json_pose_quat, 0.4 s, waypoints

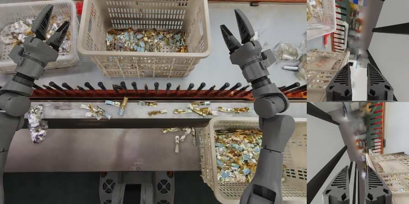R 777 -390 512, 94 33 8, 1 21 -98, 69. L 779 237 517, 93 -35 8, -1 20 98, 69. Camera 329 -97 1004, 27 -2 -96, 0 -100 2
{"right": {"position": [0.777, -0.390, 0.512], "rotation": [0.637, -0.514, 0.444, -0.364], "gripper": 0.069}, "left": {"position": [0.779, 0.237, 0.517], "rotation": [0.641, 0.518, 0.436, 0.361], "gripper": 0.069}}

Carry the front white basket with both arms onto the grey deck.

{"right": {"position": [0.777, -0.394, 0.511], "rotation": [0.634, -0.513, 0.448, -0.366], "gripper": 0.070}, "left": {"position": [0.780, 0.241, 0.513], "rotation": [0.638, 0.518, 0.442, 0.360], "gripper": 0.070}}
